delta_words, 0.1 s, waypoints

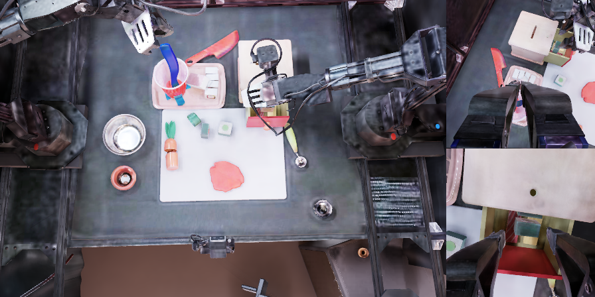R 126 954 378, -2 94 34, 97 -6 22, 45. L -114 723 438, 58 78 23, 36 0 -93, 0. Camera 1070, 1 97 24, 100 -1 0

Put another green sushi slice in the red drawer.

R left 23 up 20 near 9 tipnear 2 ccw 10 tipright 1 open 5 L down 1 tipaway 0
